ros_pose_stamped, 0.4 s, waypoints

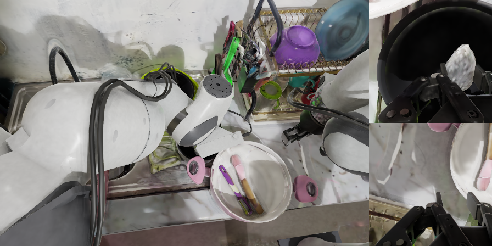R 332 -326 203, 1 0 -100, -26 97 0, 40. L 418 -74 44, 2 4 -100, -26 97 3, 38. Camera 117 53 809, 44 -11 -89, -13 -99 6
right_pose: {position: {x: 0.3323, y: -0.3263, z: 0.2027}, orientation: {x: -0.131, y: 0.991, z: 0.000, w: 0.006}}
right_gripper: {position: 0.0403}
left_pose: {position: {x: 0.4181, y: -0.0745, z: 0.0439}, orientation: {x: -0.128, y: 0.991, z: 0.017, w: 0.013}}
left_gripper: {position: 0.0383}

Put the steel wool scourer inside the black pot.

right_pose: {position: {x: 0.3323, y: -0.3263, z: 0.2027}, orientation: {x: -0.132, y: 0.991, z: 0.000, w: 0.006}}
left_pose: {position: {x: 0.4197, y: -0.0842, z: 0.0064}, orientation: {x: -0.129, y: 0.991, z: 0.006, w: 0.024}}
left_gripper: {position: 0.0566}
